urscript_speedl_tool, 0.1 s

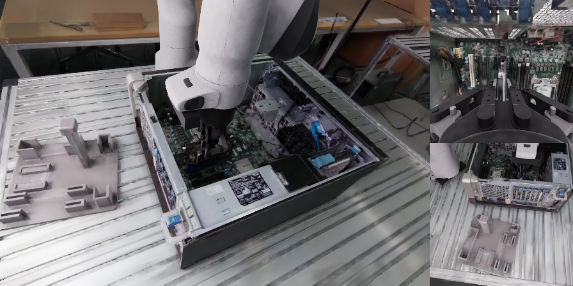R 41 387 317, 0 100 1, -42 0 91, 15. Camera 492, 11 75 65, 99 -15 0

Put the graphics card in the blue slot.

speedl(in_tool([0.002, 0.000, 0.005, 0.00, 0.00, 0.00]), a=5)
rq_move(255)
